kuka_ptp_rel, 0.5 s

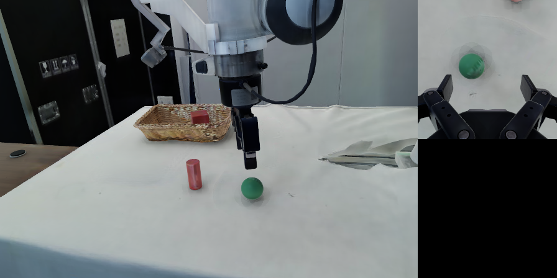R joints 11 4 5 -155 0 158 -6, 384 115 75, -3 0 -100, 36 -93 -1, 88. Camera 268 663 352, 30 -87 -38, -95 -29 -9

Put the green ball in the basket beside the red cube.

PTP_REL {A1 1.19, A2 1.37, A3 0.67, A4 -0.52, A5 -1.15, A6 2.03, A7 3.29}
GRIP(87.6)
